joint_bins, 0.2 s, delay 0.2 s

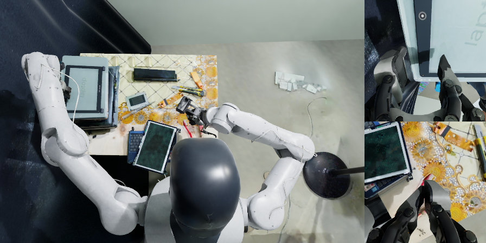R joints 3 -51 18 -115 -3 15 67, 403 15 177, 31 56 -76, 88 -48 0, 0. L joints 133 53 -99 -36 -49 -19 -85, 472 589 222, -3 21 -98, 9 -97 -21, 43. Camera 59 38 1123, 31 0 -95, 1 -100 0

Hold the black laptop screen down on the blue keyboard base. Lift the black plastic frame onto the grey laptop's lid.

128 128 128 128 128 128 128 0 109 135 147 111 116 130 129 92
